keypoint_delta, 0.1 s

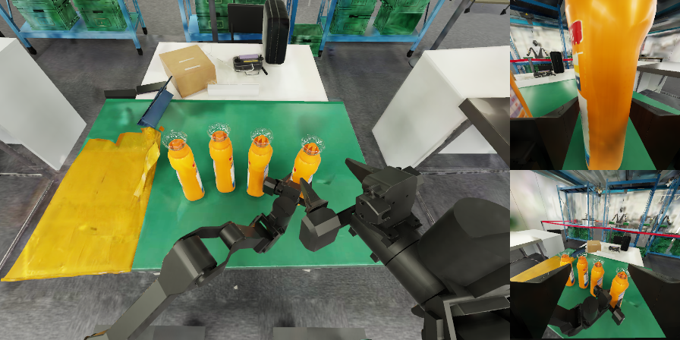R 128 302 202, -42 18 89, 90 -2 43, 86. L 166 625 395, 46 5 88, 89 0 -46, 58. Camera 762, 3 82 57, 100 -3 0

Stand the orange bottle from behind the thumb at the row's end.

R500500500504500502496500498 L499506505464502519536501482
